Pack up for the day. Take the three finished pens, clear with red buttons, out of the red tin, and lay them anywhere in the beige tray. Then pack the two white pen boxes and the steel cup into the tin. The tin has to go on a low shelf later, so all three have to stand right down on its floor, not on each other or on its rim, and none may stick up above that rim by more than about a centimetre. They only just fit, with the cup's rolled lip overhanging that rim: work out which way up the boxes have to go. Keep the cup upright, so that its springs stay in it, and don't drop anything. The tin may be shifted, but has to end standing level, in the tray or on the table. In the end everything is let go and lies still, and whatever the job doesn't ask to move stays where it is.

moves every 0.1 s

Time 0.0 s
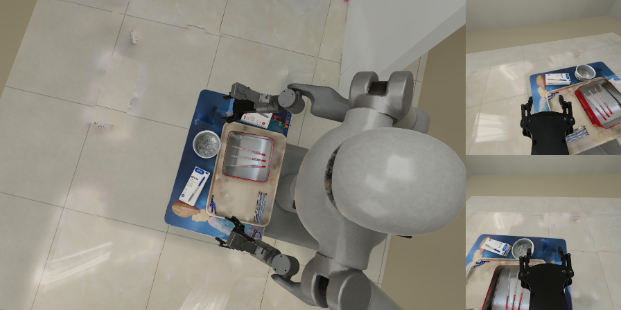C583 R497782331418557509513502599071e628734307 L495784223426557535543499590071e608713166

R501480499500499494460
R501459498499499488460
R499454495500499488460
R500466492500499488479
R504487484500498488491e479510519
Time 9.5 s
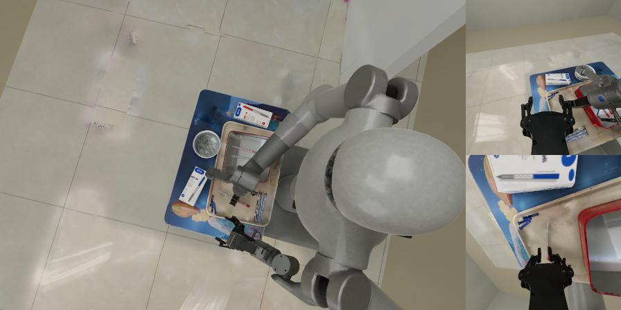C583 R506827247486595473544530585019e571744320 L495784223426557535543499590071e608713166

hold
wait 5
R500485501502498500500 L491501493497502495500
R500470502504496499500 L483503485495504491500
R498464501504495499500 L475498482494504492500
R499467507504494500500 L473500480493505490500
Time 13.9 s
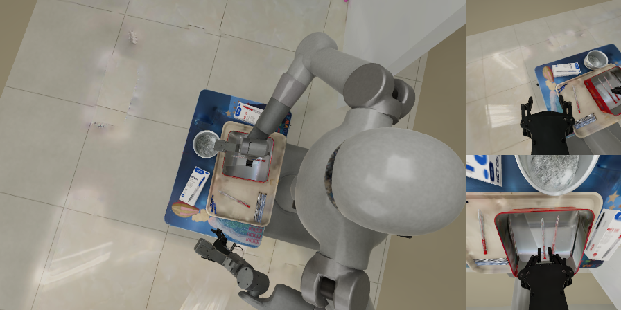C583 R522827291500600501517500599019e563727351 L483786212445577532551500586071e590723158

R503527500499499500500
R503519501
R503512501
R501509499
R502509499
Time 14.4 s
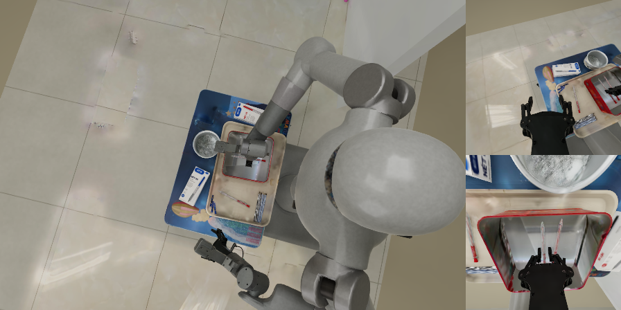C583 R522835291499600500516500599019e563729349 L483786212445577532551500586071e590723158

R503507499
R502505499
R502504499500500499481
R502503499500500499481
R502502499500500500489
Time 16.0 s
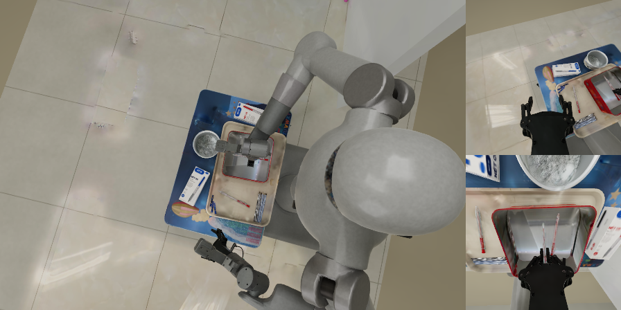C583 R523824290501600501516499599007e562727351 L483786212445577532551500586071e590723158

R491471481499502501493
R488488469499504501493
R491496468499503500493
R492499469500503500493e478503478
R491501467500504500493e475502475
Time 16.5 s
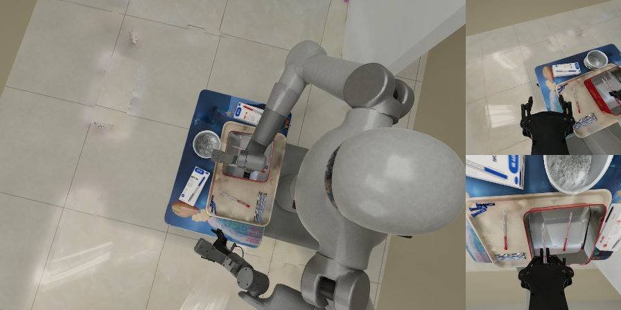C583 R519819277500600500523500597007e555728344 L483786212445577532551500586071e590723158

R488500466500503500493
R489501466500503500493
R489501464500504500493
R490501464500504500493e482501469
R492509466500504500493e484500468
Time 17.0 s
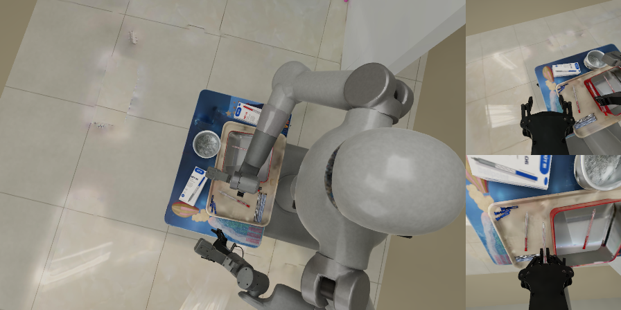C583 R513820259500600500529500596007e547731330 L483786212445577532551500586071e590723158

R489517470500504501493
R495513481500503500493
R500520492500503499493
R500530498500504499493
R502534499500504499493
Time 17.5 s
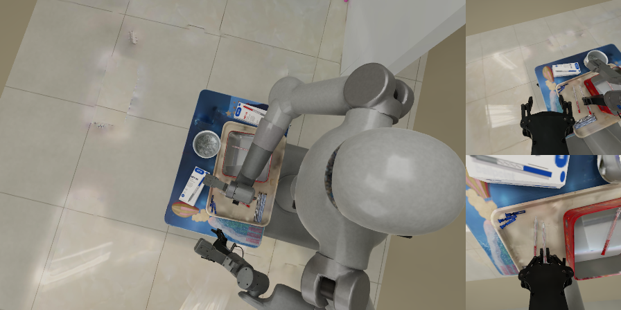C583 R510830253500600499536501593007e545733319 L483786212445577532551500586071e590723158

R503520498
R503513499
R502513498
R503510499501500500514
R503503499501500500513
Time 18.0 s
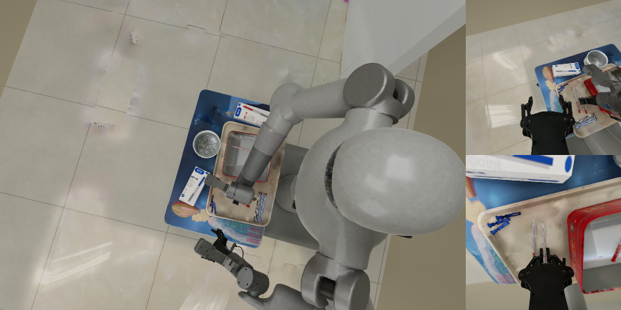C583 R511837253500600500537500593013e546734316 L483786212445577532551500586071e590723158

R501500499500500500511
hold
hold
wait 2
R501485500
R501468500
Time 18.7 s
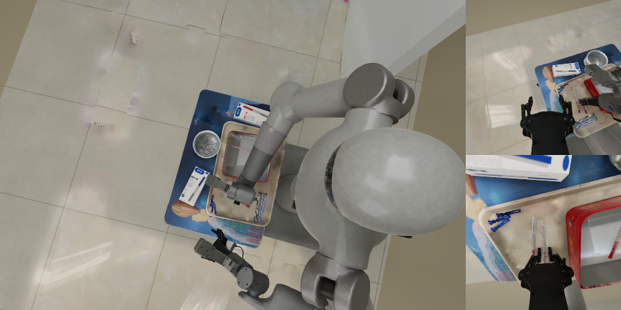C583 R512833253500600500537499593019e546734317 L483786212445577532551500586071e590723158

R497476499
R497491499
hold
hold
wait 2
R500482503500499500500
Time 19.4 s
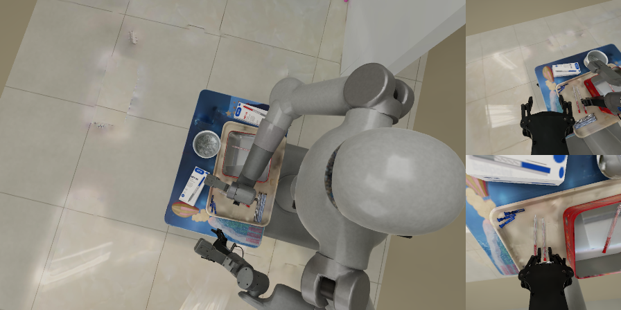C583 R512828253500600500537500593019e546733320 L483786212445577532551500586071e590723158

R500465505
R500467514499498501500
R503477523499497501500
R506491534
R507499535500498500500e504488532
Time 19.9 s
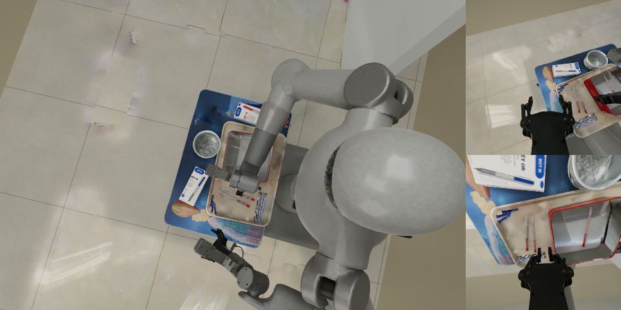C583 R514817263500600499533501594019e547729334 L483786212445577532551500586071e590723158

R507503532e503488527
R506503532501498500500
R507504534
R507505533500498500500
R507505533
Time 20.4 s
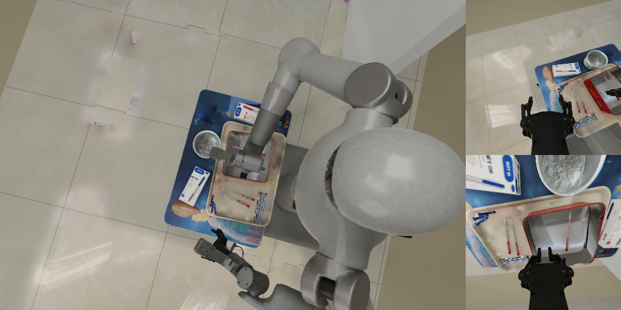C583 R518819279500600499531500595019e551724347 L483786212445577532551500586071e590723158

R508505533500498500500
R507505532
R504503520
R503502516
R504502515500498500500
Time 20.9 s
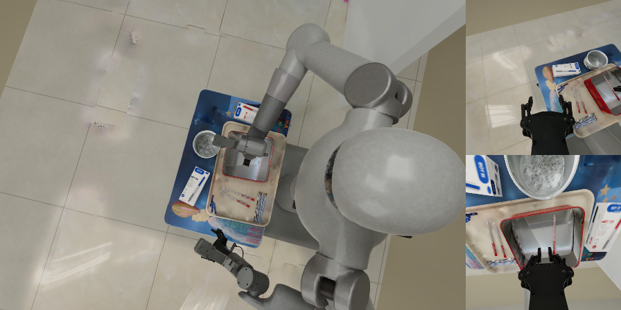C583 R520821291500600499529500596019e556720355 L483786212445577532551500586071e590723158

R504502516
R503501512
R502501510
R502501508
R501501507e499494505
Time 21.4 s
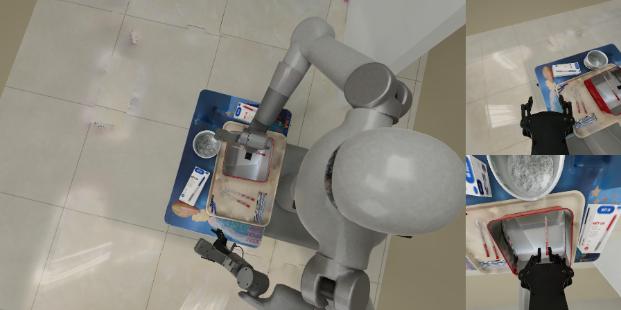C583 R522821297501600500529500596019e559718358 L483786212445577532551500586071e590723158

R501501507e498494504
R501501508
R501501506
R501501503
hold
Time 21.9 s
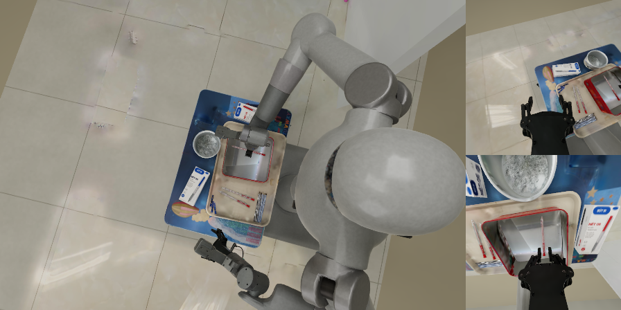C583 R522822299500600500529500596019e559717360 L483786212445577532551500586071e590723158

hold
hold
R500510499
R500521499
R502527498
R502527498
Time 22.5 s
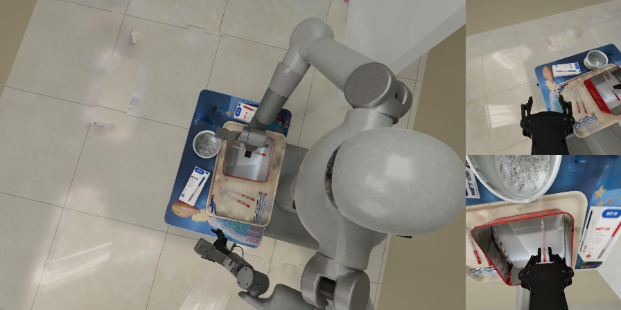C583 R522830299500600500528500596019e558719357 L483786212445577532551500586071e590723158

R502519498
R502512499
R501509499
R501509499
R502507499
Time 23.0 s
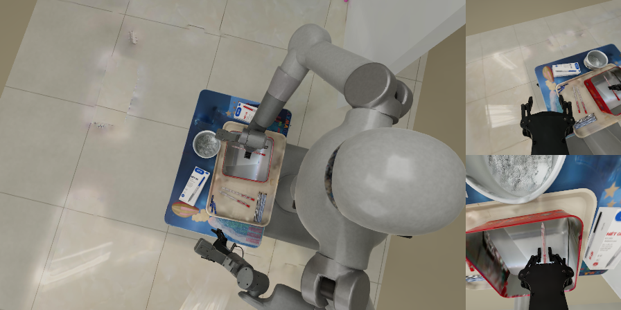C583 R522835299500600500528500596019e558722354 L483786212445577532551500586071e590723158

R502505499
R501504499500500500481
R501504498500500500481
R501502498500500500489
R501502498500500500493
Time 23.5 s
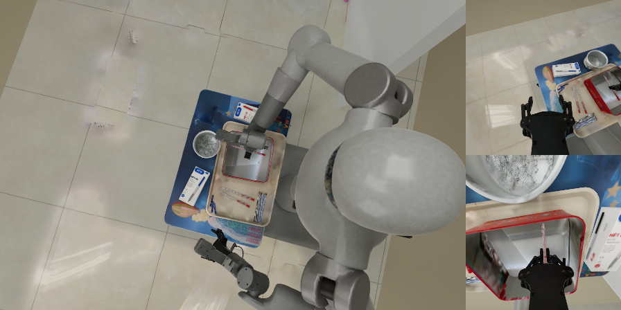C583 R522836299500600500528500596007e558722354 L483786212445577532551500586071e590723158

R501485499500500500493
R501468499500500500493
R498475500e507494510
R497491500e506500503
hold
